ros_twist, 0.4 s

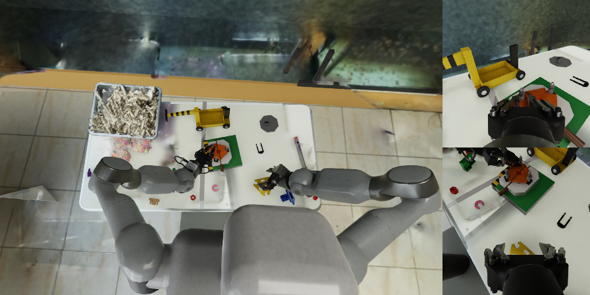R 352 -154 117, 22 35 -91, 85 -53 0, 78. L 508 95 72, 77 -39 -51, -45 -89 0, 21. Camera 70 47 1388, 32 0 -95, 5 -100 1

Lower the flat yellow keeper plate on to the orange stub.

right_twist: {linear: {x: 0.025, y: -0.039, z: -0.081}, angular: {x: -0.07, y: 0.01, z: 1.00}}
right_gripper: {position: 0.043}
left_twist: {linear: {x: -0.122, y: 0.122, z: 0.067}, angular: {x: 0.18, y: 0.21, z: -0.19}}
left_gripper: {position: 0.023}
